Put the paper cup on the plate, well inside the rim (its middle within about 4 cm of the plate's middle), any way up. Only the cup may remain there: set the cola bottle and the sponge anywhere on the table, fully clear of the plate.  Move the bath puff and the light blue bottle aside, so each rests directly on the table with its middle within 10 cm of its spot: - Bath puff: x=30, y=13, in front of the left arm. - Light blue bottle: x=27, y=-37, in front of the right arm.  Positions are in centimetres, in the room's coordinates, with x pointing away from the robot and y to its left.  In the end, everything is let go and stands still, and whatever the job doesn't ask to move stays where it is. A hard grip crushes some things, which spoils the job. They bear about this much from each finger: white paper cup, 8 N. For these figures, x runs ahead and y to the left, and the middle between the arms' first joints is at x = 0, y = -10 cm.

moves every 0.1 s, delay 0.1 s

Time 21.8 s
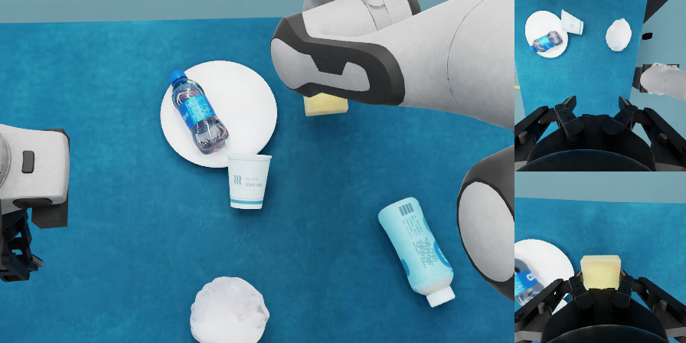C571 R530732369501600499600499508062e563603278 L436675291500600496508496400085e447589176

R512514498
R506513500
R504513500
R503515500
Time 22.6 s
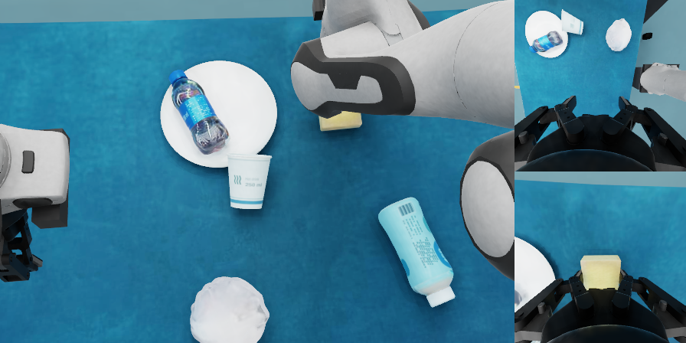C571 R535741367500600499600500508062e564606282 L436675291500600496508496400085e447589176

R500509501
R500508501
R500505502501501500522
R500503502501501500522
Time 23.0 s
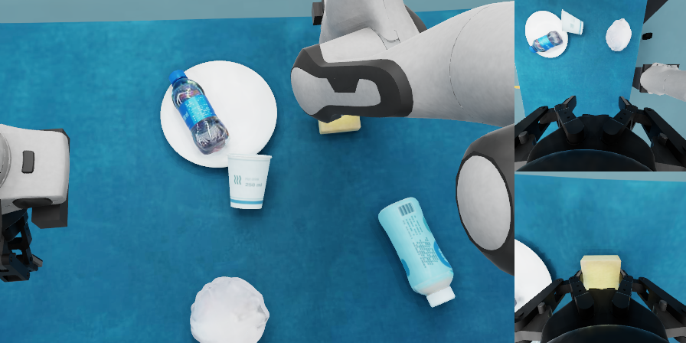C571 R535744367500600499600500508062e564607283 L436675291500600496508496400085e447589176

R500502501500500500522
R500501500500500500515
R500500501500500500506
hold
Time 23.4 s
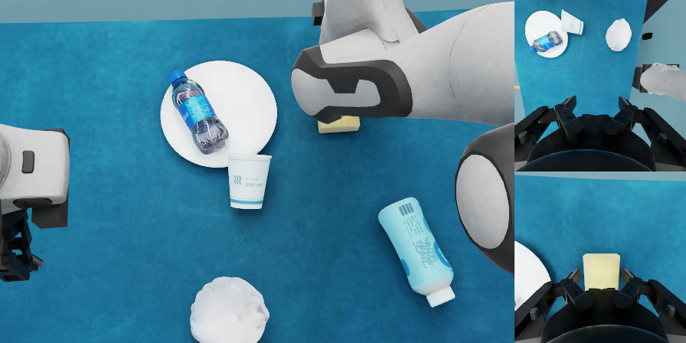C571 R535744368500600499600500508084e564607282 L436675291500600496508496400085e447589176

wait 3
R500486500 L510509497500493501500
R500471500 L520517493500487501500
R501460498 L525521492500487501500
R502461496 L521517494500488501500
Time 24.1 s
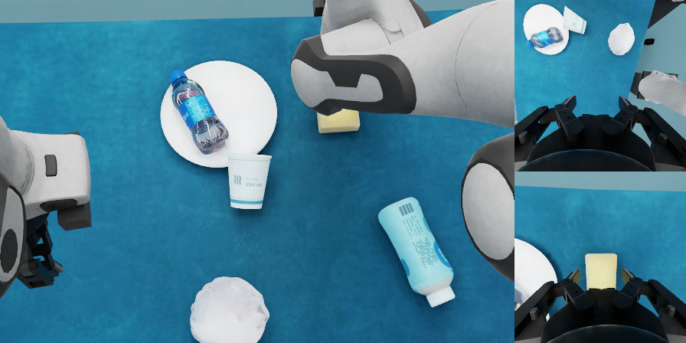C571 R535734368501600500600499508084e565603279 L442681289499600496522496403085e449589175

R502469496 L517513496500489501500
R508471493 L520516494500488501500
R514470488 L523519493500486501500
R513479489 L517515495500490501500
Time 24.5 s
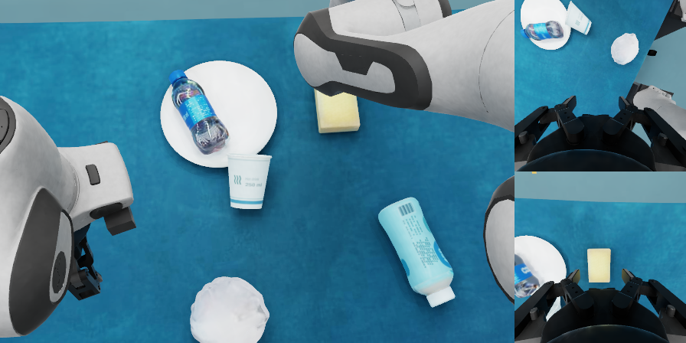C571 R538721366501600500600499508084e566596271 L450688286499600494540495409085e450590174

R513484488 L519515495500490501500
R514486487 L522518493500485500500
R519482484 L528524491500484501500
R518481485 L528524492500484502500
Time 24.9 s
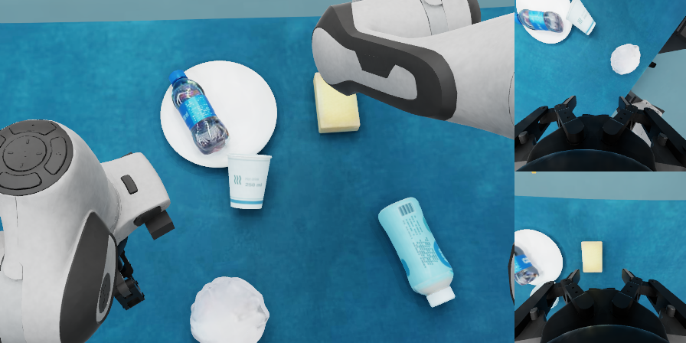C571 R545714361501600500600499508084e567592263 L459695283498600494557496418085e452590175

R507492491 L527522493500484502500
R501499497 L528522493500484501500
R499502501 L527523492500483501500
L527523492500483501500
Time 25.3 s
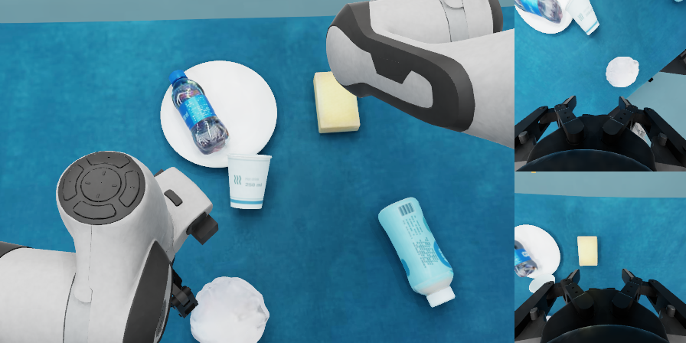C571 R547712359501600499600500508084e567589259 L470704279498600493576497435085e454588178

L528523492500484501500
L527522492500485501500
L516514496500491501500
L514511497500492500500
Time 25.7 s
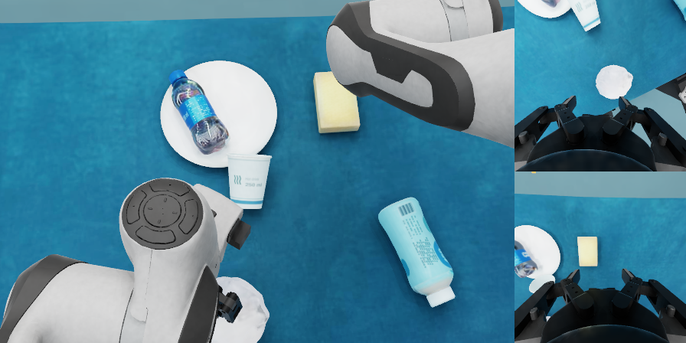C571 R547712359500600499600500508084e567589259 L479712276497600492587499451085e456587183

L514511497499490500500
L517514495499491501500
L512510498500494501500e508499509
L508506499500495500500e507500504
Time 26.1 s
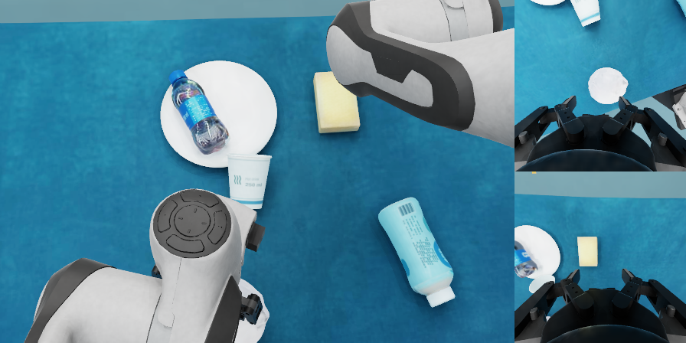C571 R547712359500600499600500508084e567589259 L484717274497600491593499462085e457585188

L507506498500495500500
L508506498500496500500
L508506499500496500500
L507505499500496500500
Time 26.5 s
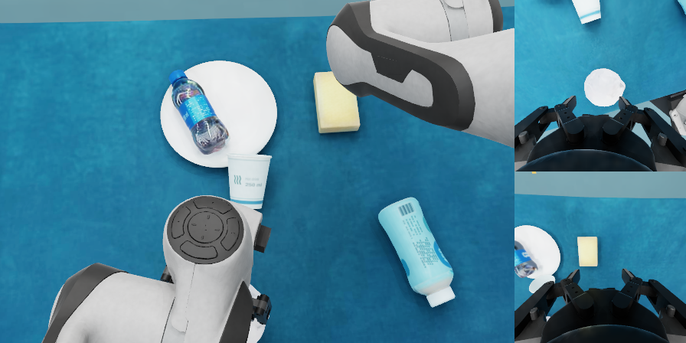C571 R547712359500600499600500508084e567589259 L487719273498600491595499468085e459585189

L507505499500497500500
L507505499500497500500
L505503500
L503501500
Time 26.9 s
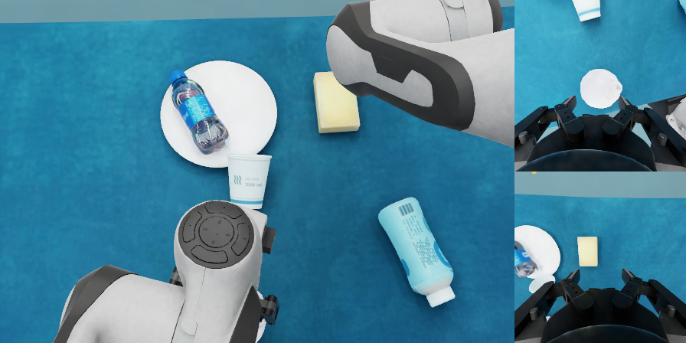C571 R547712359500600499600500508084e567589259 L489720273497600491596500472085e460585191

hold
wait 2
L501510500
L502517499
L501519499
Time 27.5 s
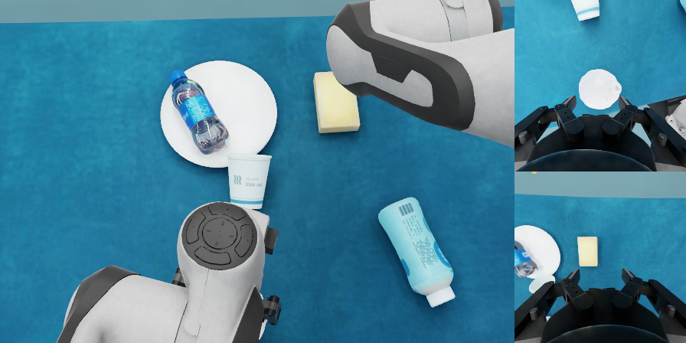C571 R547712359500600499600500508084e567589259 L490724272498600491596499472085e460584194

L500514501
L500510501
L501510500
L500509500
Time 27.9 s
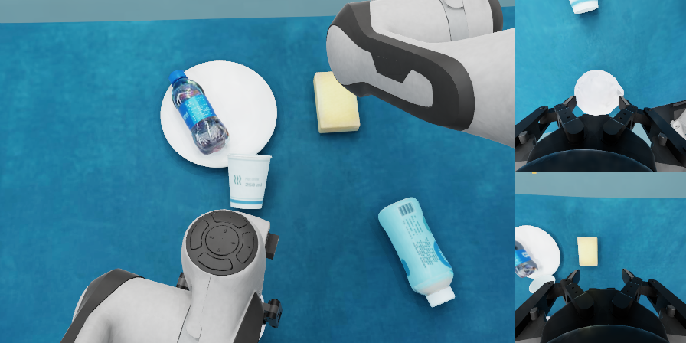C571 R547712359500600499600500508084e567589259 L490729272498600491596499472085e460583202

L499507501
L499508501
L500508500
L500506500
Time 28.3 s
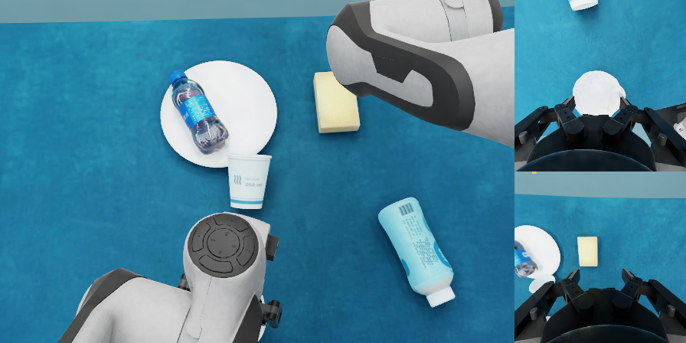C571 R547712359500600499600500508084e567589259 L490731272498600491596499472085e460583207

L499502500499500500484
L498500500499500500484
L499500500499500500487
L499500500500500500493
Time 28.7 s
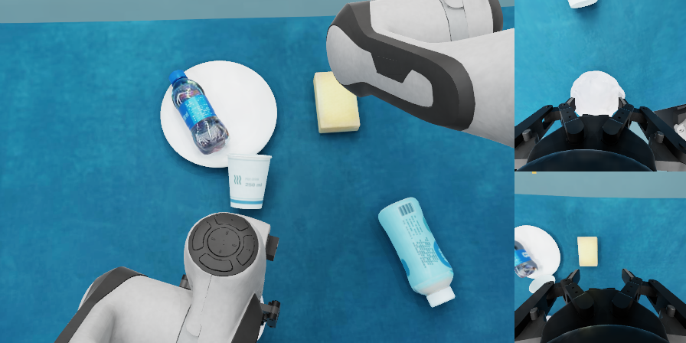C571 R547712359500600499600500508084e567589259 L490732272498599490596499472076e460583208

L499500500500500500493
L499500500500500500493
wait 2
L488499503
L478497506
L469498508
L469499508
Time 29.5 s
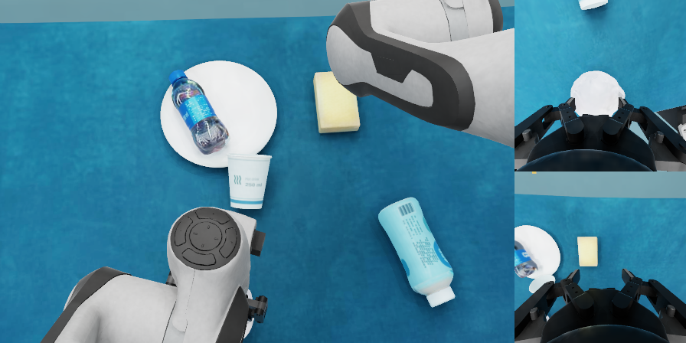C571 R547712359500600499600500508084e567589259 L483731275498599490596499473076e460583207

L469500508
L468500509
L468500509
L469500509
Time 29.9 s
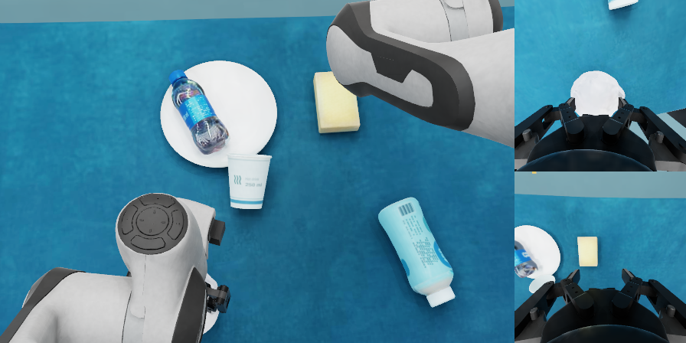C571 R547712359500600499600500508084e567589259 L470731278498599490596499473076e459582208

L469500510
L469500509
L469501509
L470501509500501501490
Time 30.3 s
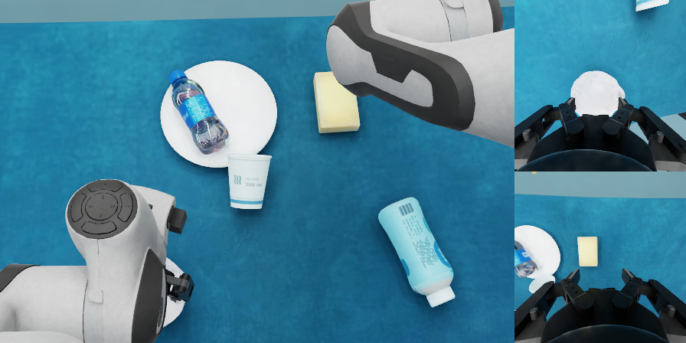C571 R547712359500600499600500508084e567589259 L457731282498599490596499473075e457582210

L482501506
L486500505
L486500505
L481500506
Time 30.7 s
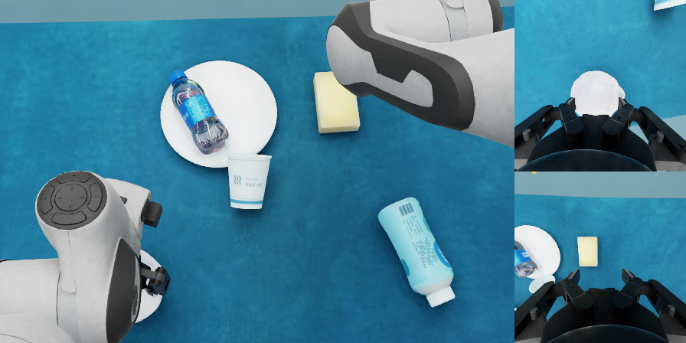C571 R547712359500600499600500508084e567589259 L449731284497599490596500472075e456582213

L486501505
L492501504
L493500504
L492500503
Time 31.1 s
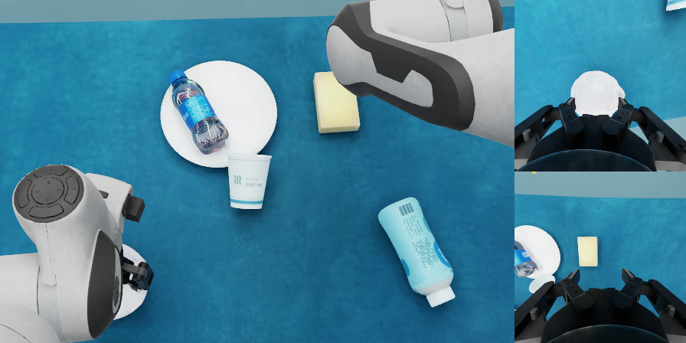C571 R547712359500600499600500508084e567589259 L445731285497599490596500472075e454582215

L492501503
L493501503
L493501503
L495501502
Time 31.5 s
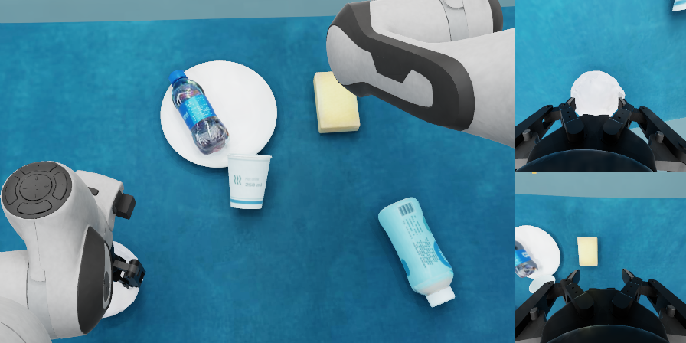C571 R547712359500600499600500508084e567589259 L442731286497599490596500472075e453582216

L498501501500501500514
L500501501500501500510
L500501501500500500510
hold
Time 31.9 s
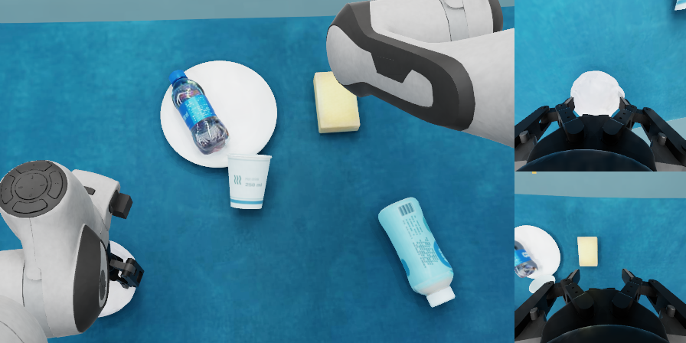C571 R547712359500600499600500508084e567589259 L441731286497599490596500472085e453582216

hold
hold
L500484501
L500468501
L505461508501494500500
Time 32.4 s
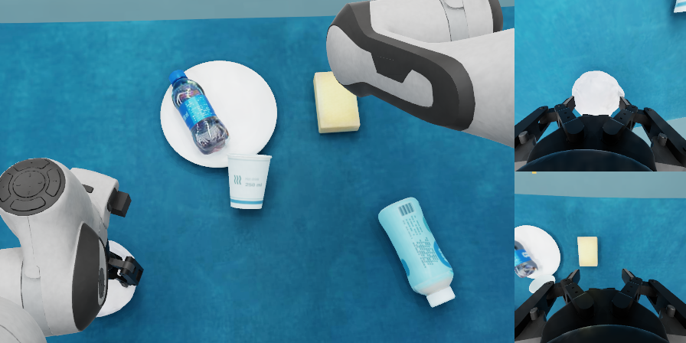C571 R547712359500600499600500508084e567589259 L441726287497599490596500472085e455582213

L510468514502489500500
L513488523501489499500
L514497528500491499500
L516503530500492499500
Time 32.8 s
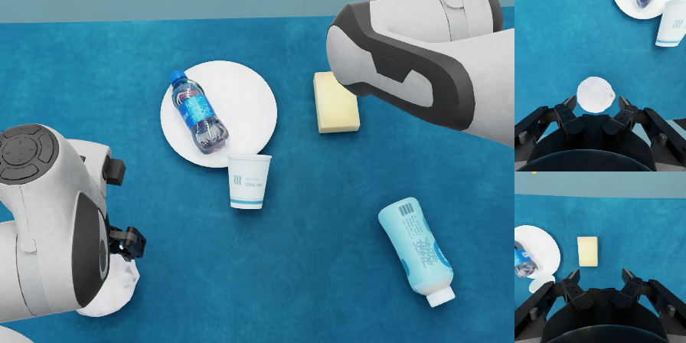C571 R547712359500600499600500508084e567589259 L446717295499600492599500487085e458582207

L514503531501492500500
L514503529501492501500
L514503530501492501500
L515503531501492500500
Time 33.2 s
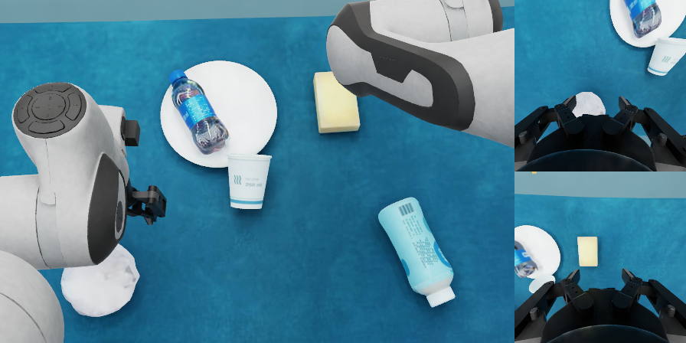C571 R547712359500600499600500508084e567589259 L452719308500600494600500500085e453582220

L514502530501492500500
L514503529501492500500
L514503530501492501500
L514503531501492501500
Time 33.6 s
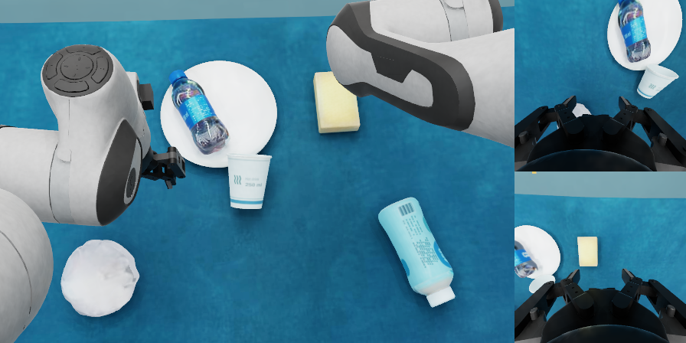C571 R547712359500600499600500508084e567589259 L458720320501600496599500512085e446584232

L514503531501492500500
L515502529500492500500
L514502529500492501500
L515502530500492501500
